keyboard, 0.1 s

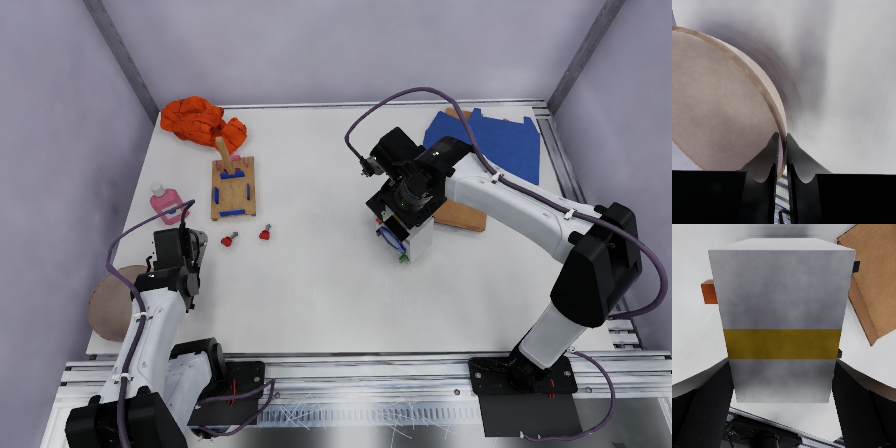R 141 713 417, -6 95 31, 74 -17 65, 70. L -368 802 286, -46 82 33, 87 49 0, 5. Camera 855, -2 86 50, 100 2 0

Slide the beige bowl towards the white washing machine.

R> a3 w2 e4 x42 L> x5
